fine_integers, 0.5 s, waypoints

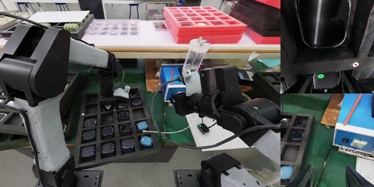R 240 -148 172, 74 25 -63, 31 -95 -1, 47. L 306 148 34, -13 11 -99, -98 -19 11, 44. Camera -62 2 516, 69 -2 -72, -1 -100 1
23970,-14791,17205,-26775,-4288,-12811,4724,30560,14821,3395,24113,-19955,-2647,4376

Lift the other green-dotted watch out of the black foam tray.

23971,-14790,17209,-26774,-4287,-12814,4682,30727,14932,3410,25505,-20965,-3521,4444
